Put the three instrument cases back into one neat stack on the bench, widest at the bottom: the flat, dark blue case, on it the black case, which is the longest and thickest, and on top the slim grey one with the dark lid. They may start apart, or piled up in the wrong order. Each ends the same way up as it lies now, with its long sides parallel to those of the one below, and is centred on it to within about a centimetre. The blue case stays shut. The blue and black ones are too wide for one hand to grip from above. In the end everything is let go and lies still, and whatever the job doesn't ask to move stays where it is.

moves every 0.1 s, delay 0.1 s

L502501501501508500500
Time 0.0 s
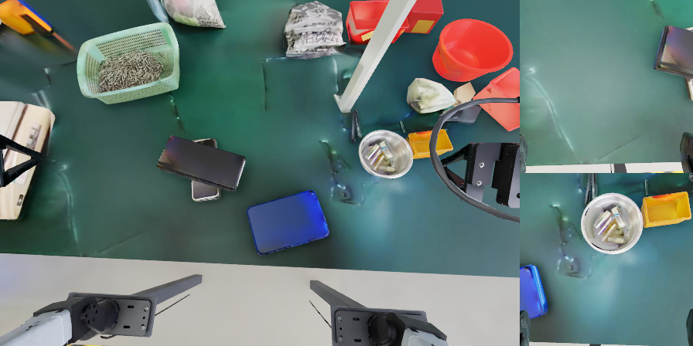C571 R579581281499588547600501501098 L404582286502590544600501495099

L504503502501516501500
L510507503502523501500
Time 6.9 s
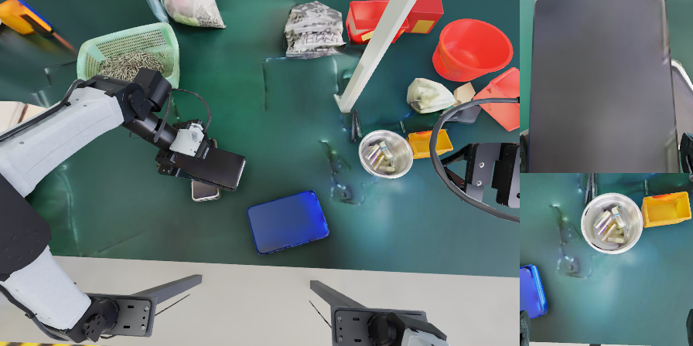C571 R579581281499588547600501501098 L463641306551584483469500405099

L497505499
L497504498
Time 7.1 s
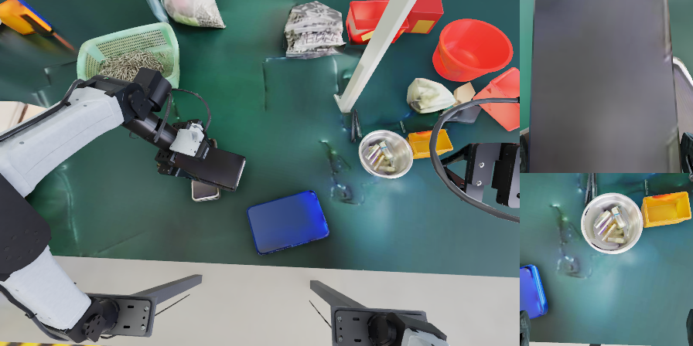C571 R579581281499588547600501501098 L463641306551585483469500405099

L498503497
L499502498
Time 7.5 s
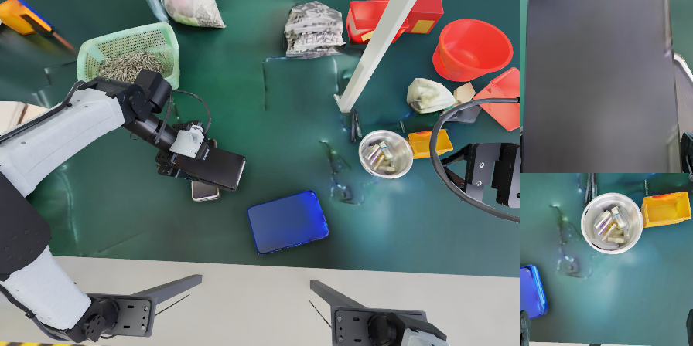C571 R579581281499588547600501500098 L463642306550585483469500405099

hold
L500500499499499500484
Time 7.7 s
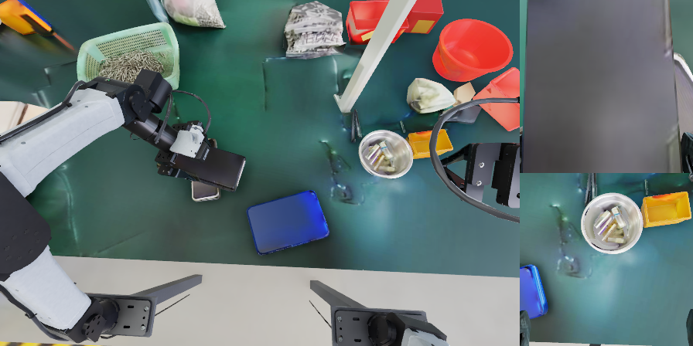C571 R579581281499588547600501500098 L463642306550585483469500405099

L500500499499499500484
L500500499499499500486
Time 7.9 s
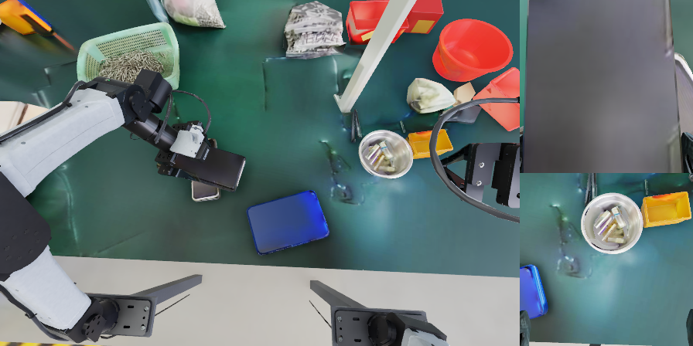C571 R579581281499588547600501500098 L463642306550585483469500405097

L500500499499500500486
L500500499499500500486
L502489498
L505478498
L516466493500495500490
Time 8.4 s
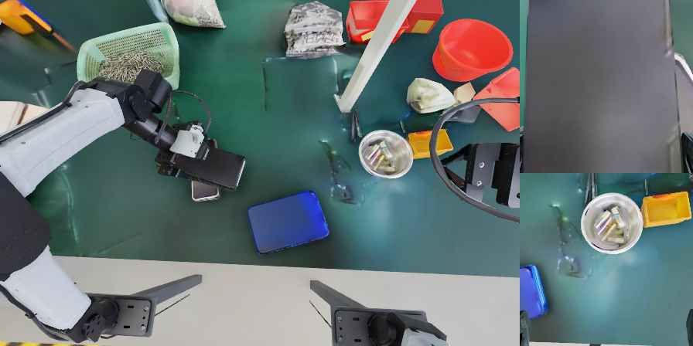C571 R579581281499588547600501500098 L462642304549585481469497405097

L529456494503490499490
L540453492505486497490
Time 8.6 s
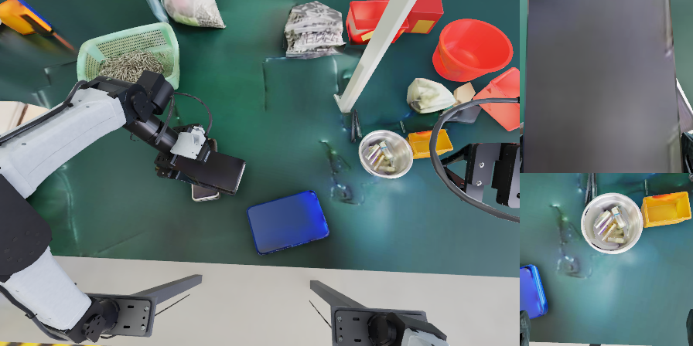C571 R579581281499588547600501500098 L465641302546586480471493405097

L544451489506485495490
L542455488504484494490
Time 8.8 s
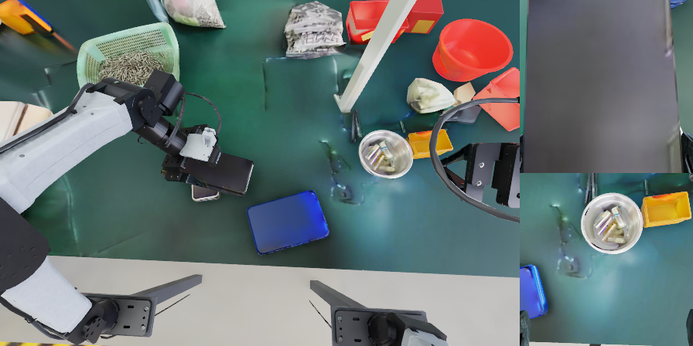C571 R579581281499588547600501500098 L472636300547587485476496403097

L541463487502484495490
L541469487502484495490
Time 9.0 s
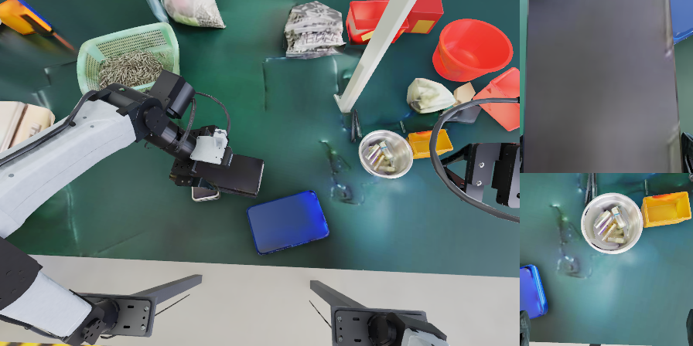C571 R579581281499588547600501500098 L478634297548587488482497402097

L540470487502485495490
L541471486502485495490
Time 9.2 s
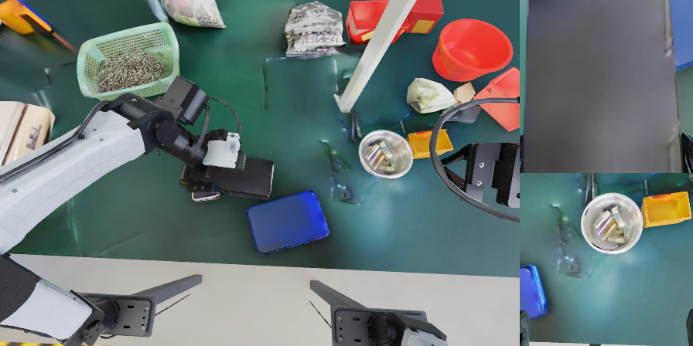C571 R579581281499588547600501500098 L485634294547588491488496401097

L542470487503484494490
L541471488503485494490
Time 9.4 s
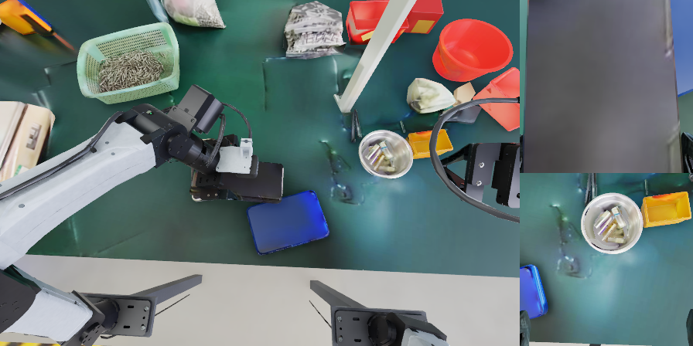C571 R579581281499588547600501500098 L491635291548588494494497400097

L541472488503484494490
L538473491503484494490
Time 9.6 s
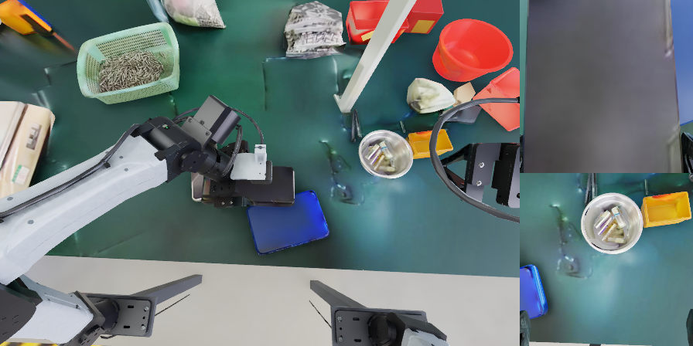C571 R579581281499588547600501500098 L498635288547588496500496400097

L534473493503485494490
L528474496503487494490
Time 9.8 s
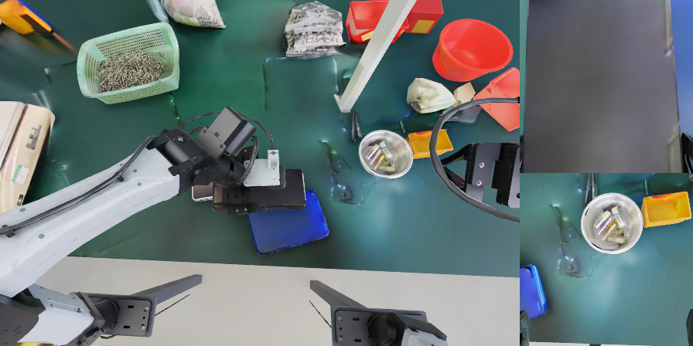C571 R579581281499588547600501500098 L503635285547588499506496400097

L519474501504490494490
L517476503504490494490
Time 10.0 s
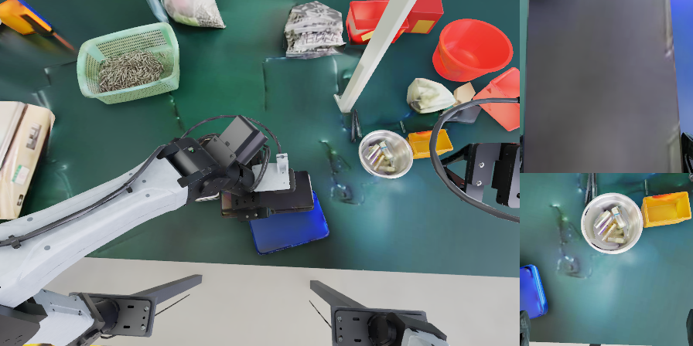C571 R579581281499588547600501500098 L506635283547588501511496401097

L516478504504490494490
L518478503505491494490
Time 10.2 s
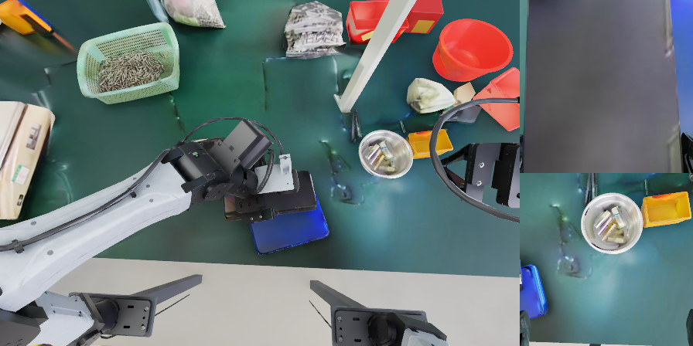C571 R579581281499588547600501500098 L507635283547588504515496401097

L517478502504492494490
L516479503504493494490
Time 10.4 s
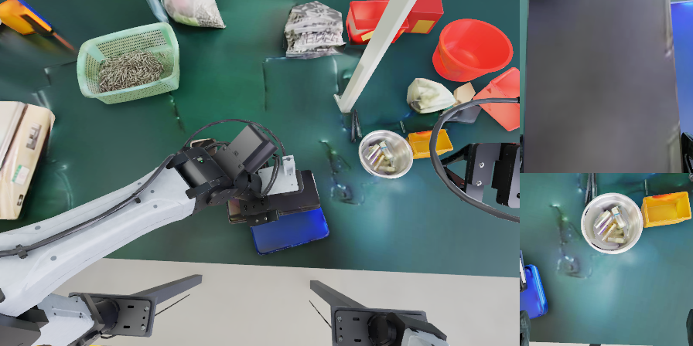C571 R579581281499588547600501500098 L509636282546588506518497402097

L515479504504493494490
L515480504504494494490
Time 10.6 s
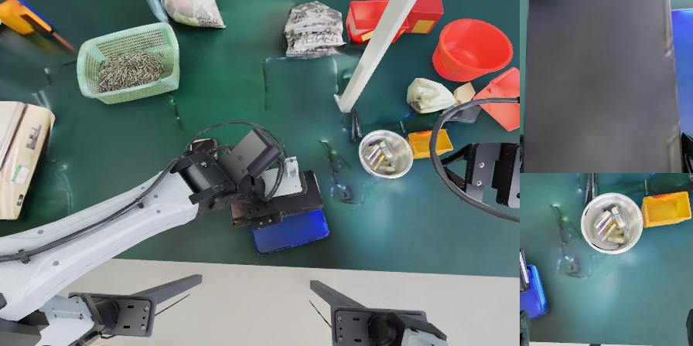C571 R579581281499588547600501500098 L510636282546588507521497402097

L515482503504494495490
L513482504504495495490
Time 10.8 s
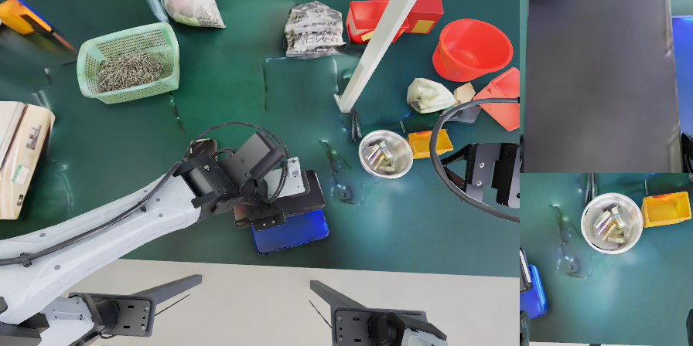C571 R579581281499588547600501500098 L512635281546588509524497403097

L510482506504496495490
L508482508504498495490
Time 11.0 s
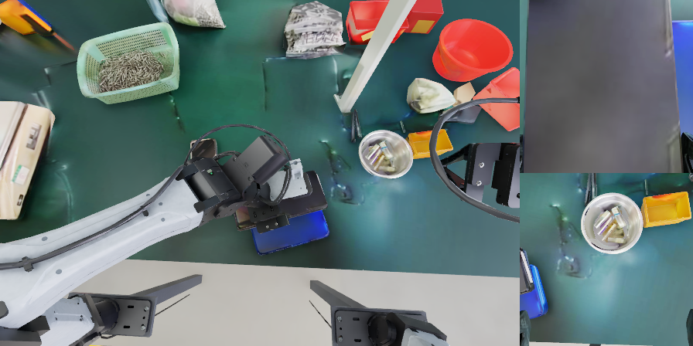C571 R579581281499588547600501500098 L512635280546588510525497403097

L508482508504498495490
L508481508504499494490
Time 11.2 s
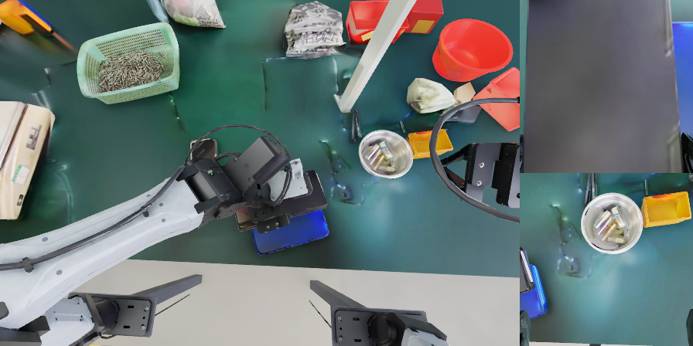C571 R579581281499588547600501500098 L512636281546588510526497403097

L508481507504499494490
L507483506503500495490
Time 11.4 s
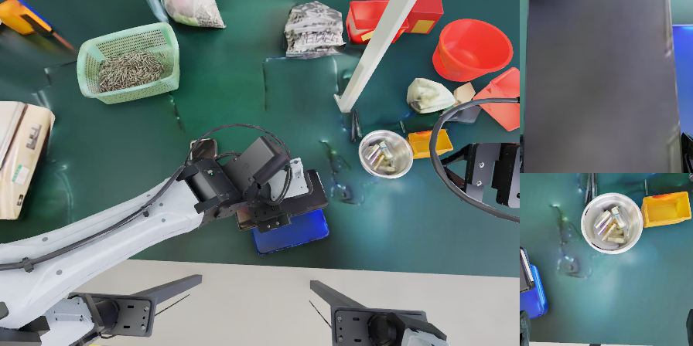C571 R579581281499588547600501500098 L513635281547588511526498404097

L505484505503500496490
L505484504503500496490
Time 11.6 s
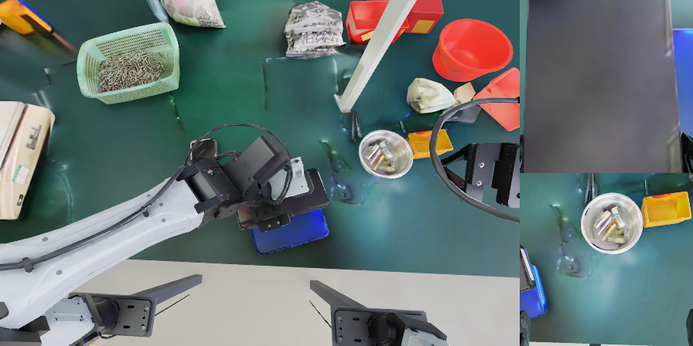C571 R579581281499588547600501500098 L513635281547587511526498404097

L505485504503500496490
L504485504503500497490
L503486503502500497490
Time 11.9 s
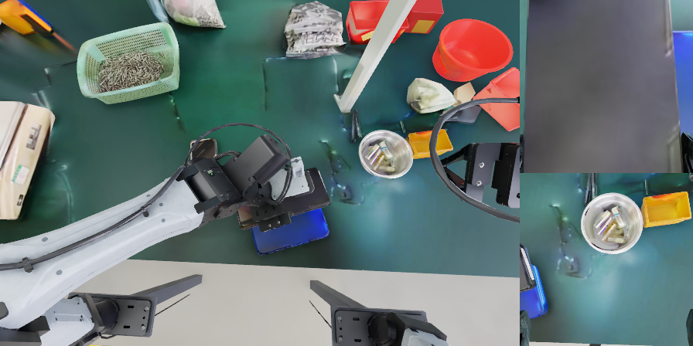C571 R579581281499588547600501500098 L513634282548587512526498404097

L503488503502500498490
L501493502
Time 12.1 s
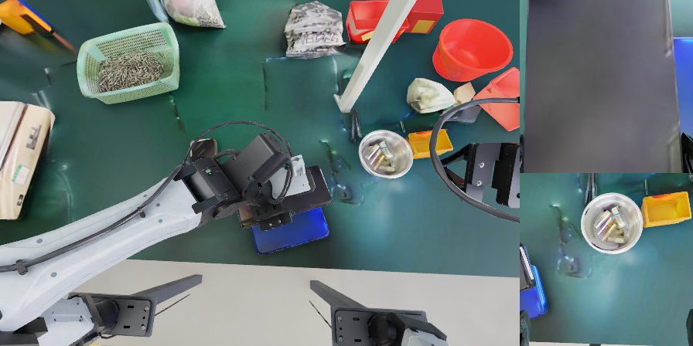C571 R579581281499588547600501500098 L514632282550586513526499404097

hold
L498502500
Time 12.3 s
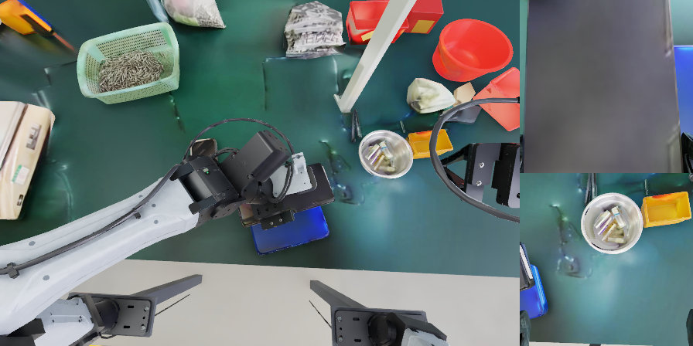C571 R579581281499588547600501500098 L515631283550585514526500404097

L498502499
L499502500
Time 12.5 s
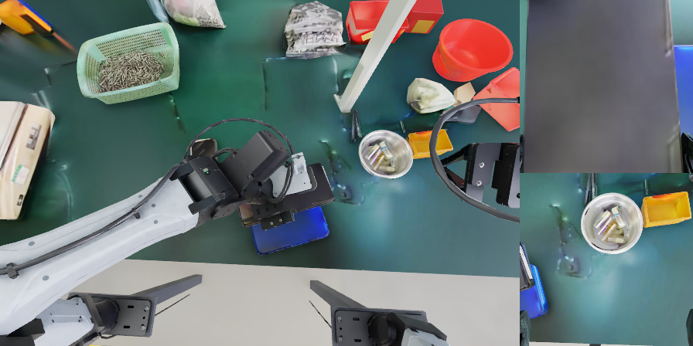C571 R579581281499588547600501500098 L514631282550586513526500404097

hold
hold
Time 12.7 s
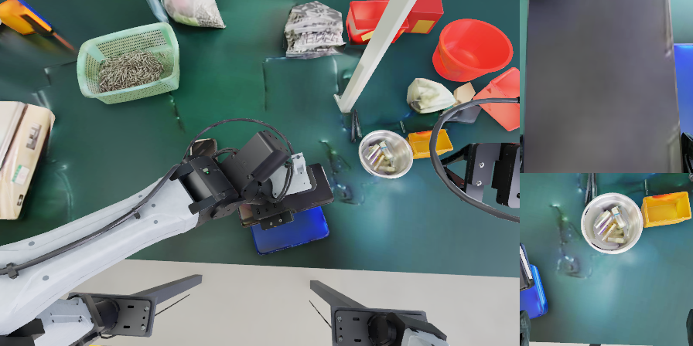C571 R579581281499588547600501500098 L514631282550586513527500404097

hold
L504501488
L507502476
L507502476
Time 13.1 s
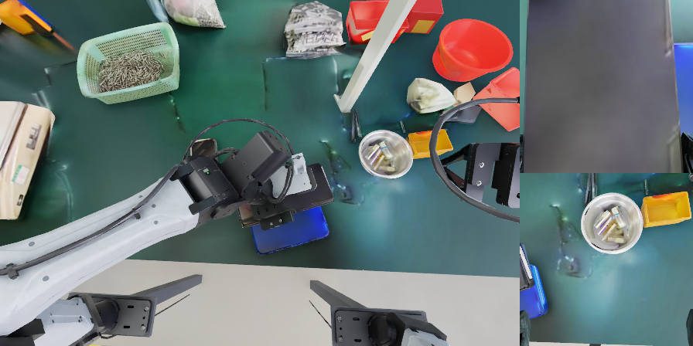C571 R579581281499588547600501500098 L515631281549586514527501404097

L505506473
L501513476498500501490
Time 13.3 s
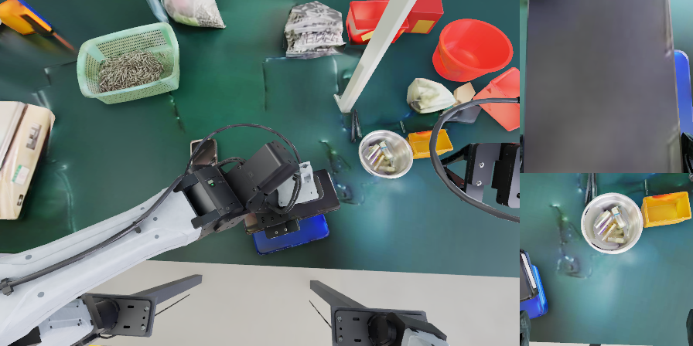C571 R579581281499588547600501500098 L518629277551585514525501403097

L499517476
L499518477498500502490
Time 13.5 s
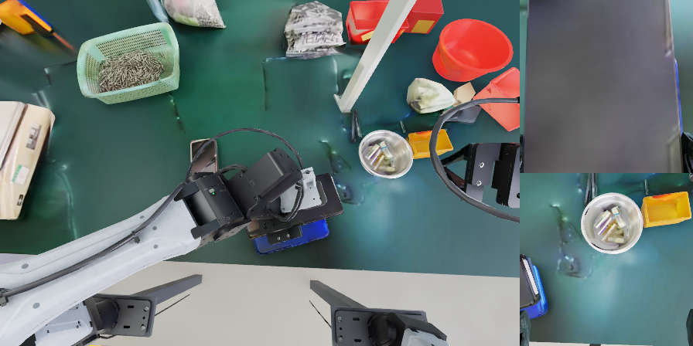C571 R579581281499588547600501500098 L519630274551585513525500403097

L498514484
L496514489
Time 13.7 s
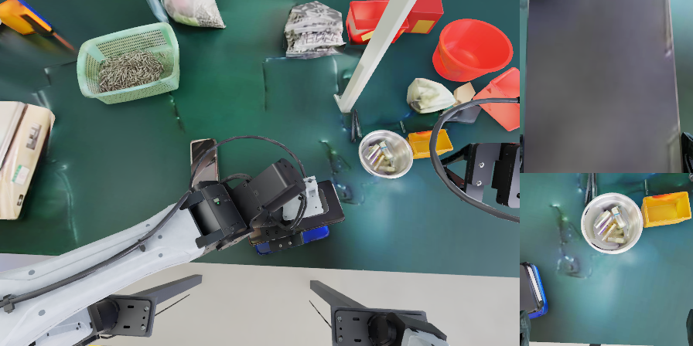C571 R579581281499588547600501500098 L519632271551585513524500403097

L495515493
L494517493
